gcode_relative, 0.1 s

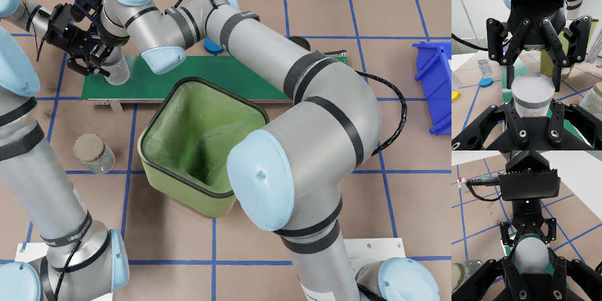R 587 277 176, 20 42 -88, 90 -43 0, 72. L 584 269 129, -31 -84 -45, -94 34 0, 72. Camera 0 -5 926, 38 -3 -93, -2 -100 3

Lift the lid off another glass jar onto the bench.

T1 G91 G1 X0.0 Y0.0 Z0.0 A0.0 B0.0 C0.0 S31.8
T2 G91 G1 X0.0 Y0.0 Z0.0 A0.0 B0.0 C0.0 S31.4
